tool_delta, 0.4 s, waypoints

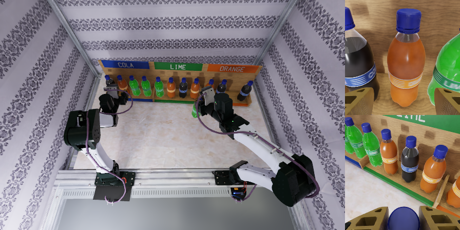R 128 639 448, -44 42 80, 88 1 48, 28. L -332 730 583, 4 21 98, 100 -3 -3, 59. Camera 848, -1 87 49, 100 1 0

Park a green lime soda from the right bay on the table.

R495447517511507494472 L517503504497505504501
